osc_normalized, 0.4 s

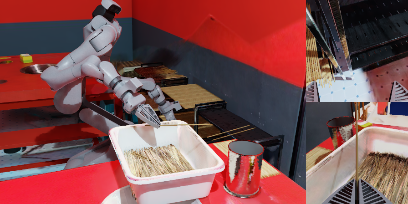R 242 -641 189, 67 -52 -53, -65 -75 -10, 3. L 442 243 -248, 52 2 -85, 2 -100 -2, 119. Base. Head -29 39. Camera 182 -2006 786, 3 94 -34, 100 -3 0

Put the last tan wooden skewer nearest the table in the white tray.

[-0.217, -0.124, -0.466, 0.167, 0.341, -0.064, 1.00, 0.000, 0.000, 0.000, 0.000, 0.000, 0.000, -0.98, 0.000, 0.000, 0.000, 0.000, 0.000]
